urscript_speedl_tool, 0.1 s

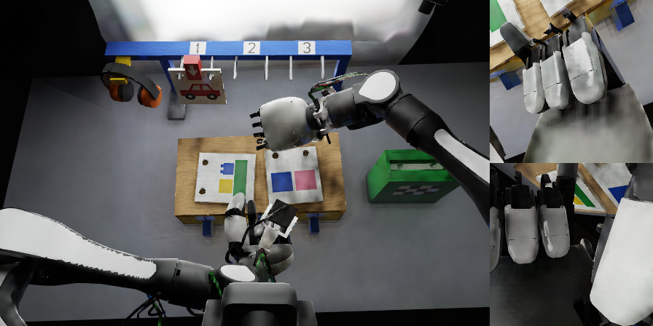R 41 740 337, 1 99 -14, 100 0 7, 47, tips 39 111 70, 42 38 76, 26 76 4, 40 74 -8, 53 73 -26. L -49 715 188, -61 33 73, 44 90 -3, 27, tips 36 -100 70, 36 -46 72, 20 -73 12, 33 -72 -2, 47 -71 -16. Camera 862, -7 93 35, 100 7 0

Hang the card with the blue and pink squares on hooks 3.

speedl(in_tool([0.003, -0.007, 0.056, 0.00, 0.00, 0.00]), a=5) # right
rq_move(114) # right
set_thumb([0.000, 0.000, 0.000]) # right
set_index([0.000, 0.000, 0.000]) # right
set_middle([0.000, 0.000, 0.000]) # right
set_ring([0.000, 0.000, 0.000]) # right
set_little([0.000, 0.000, 0.000]) # right
speedl(in_tool([-0.028, 0.032, -0.064, 0.16, 0.55, 0.50]), a=5) # left
rq_move(190) # left
set_thumb([0.000, 0.000, 0.000]) # left
set_index([0.000, 0.000, 0.000]) # left
set_middle([0.000, 0.000, 0.000]) # left
set_ring([0.000, 0.000, 0.000]) # left
set_little([0.000, 0.000, 0.000]) # left
